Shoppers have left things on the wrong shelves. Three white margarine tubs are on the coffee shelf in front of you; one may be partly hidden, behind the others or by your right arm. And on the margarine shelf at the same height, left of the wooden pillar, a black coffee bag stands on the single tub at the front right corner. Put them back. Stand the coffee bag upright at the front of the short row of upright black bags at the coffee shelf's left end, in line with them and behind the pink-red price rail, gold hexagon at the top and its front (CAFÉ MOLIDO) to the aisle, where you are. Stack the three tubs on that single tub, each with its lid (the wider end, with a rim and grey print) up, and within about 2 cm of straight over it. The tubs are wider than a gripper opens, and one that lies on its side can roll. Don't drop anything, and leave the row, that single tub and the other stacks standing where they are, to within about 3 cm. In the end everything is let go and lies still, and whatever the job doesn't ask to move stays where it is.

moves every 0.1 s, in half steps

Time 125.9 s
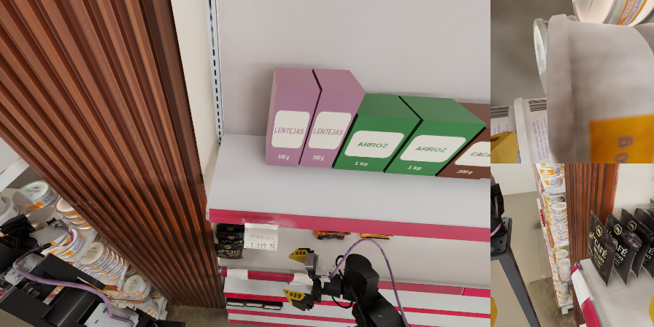C545 R529661300408524529531502595093 L321663334445534576520594472074

L498510499
L498504499
hold
hold
hold
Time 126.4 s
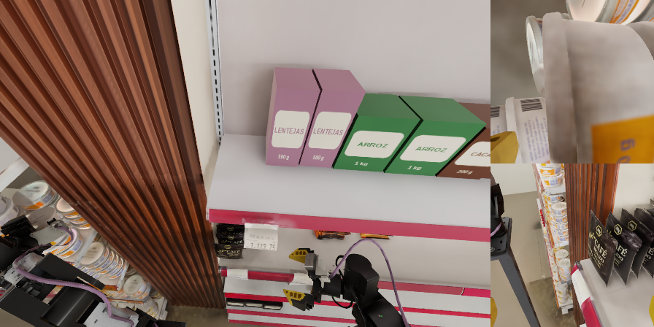C545 R529661300408524529531502595093 L321664334445537575522593471074

hold
L503512499494500494500
L508526496485500487500
L508528496475500479500
L510530495466502474500
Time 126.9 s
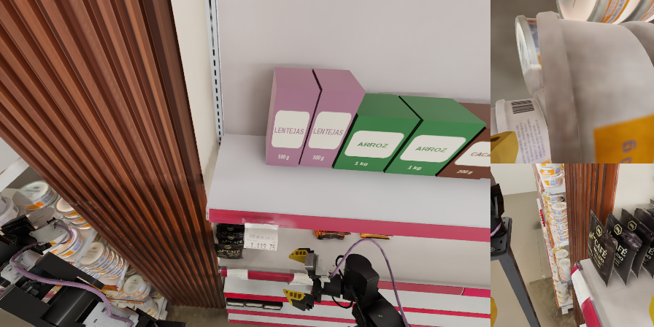C545 R529661300408524529531502595093 L320665334447544572527590465074

L519530487463504471500
L531538474459504470500
L545536458468504475500
L552528450479504481500
L550514449487504487500
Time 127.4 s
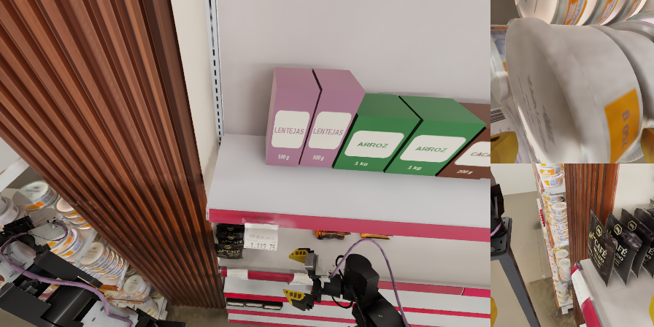C545 R529661300408524529531502595093 L324667331454562564537579450075

L541496458496504494500
L539494464
L541504471498504493500
L540512473499504491500
L540508475499504491500
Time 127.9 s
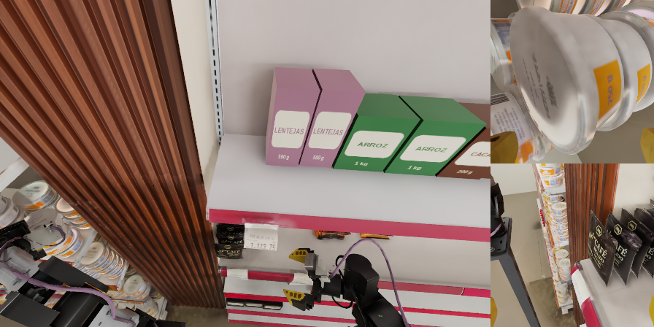C545 R529661300408524529531502595093 L326663325453562563536578449075

L536506478500504494500
L534506479501504492500
L531506481500504494500
L529504482500502494500
L528506486500504494500
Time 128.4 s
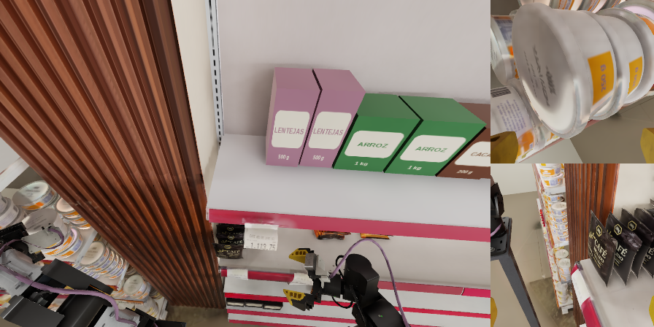C545 R529661300408524529531502595093 L328662323452562562536578449075

L526510490502504494500
L524512491500504494500
L523514493500504494500
L523512493502504494500
L523512493502504494500
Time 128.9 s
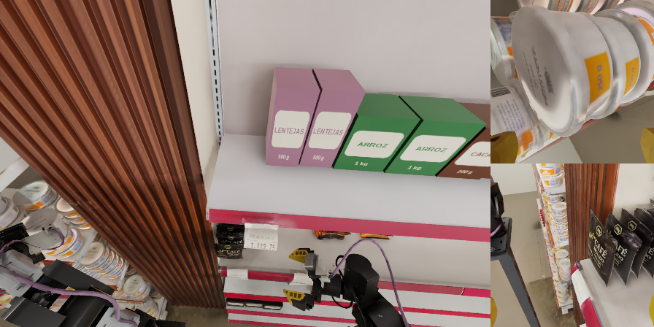C545 R529661300408524529531502595093 L329662322453562563536578449075

L519510493502502494500
L511504497
L506502500
L504504499
L503504499
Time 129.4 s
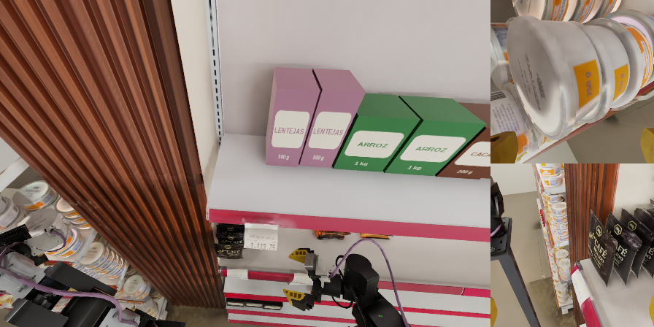C545 R529661300408524529531502595093 L331663322455563563537578450075

hold
hold
hold
hold
hold
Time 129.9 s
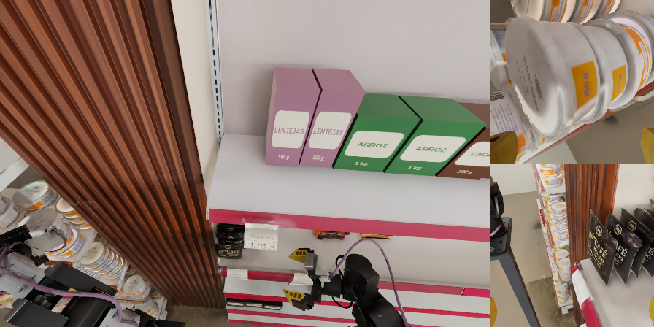C545 R529661300408524529531502595093 L331663321455563563537578449075

hold
hold
hold
hold
hold
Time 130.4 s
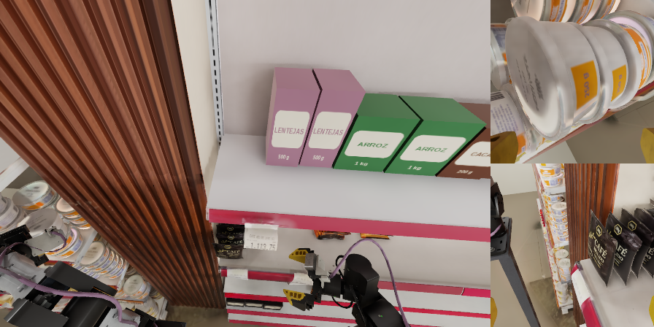C545 R529661300408524529531502595093 L331663321455563563537578450075

hold
hold
hold
hold
hold
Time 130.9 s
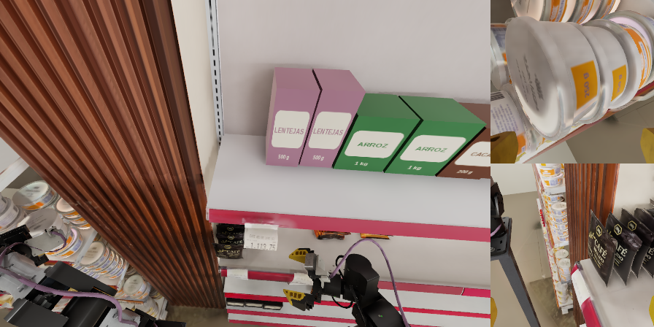C545 R529661300408524529531502595093 L331663321455563563537578450075

done
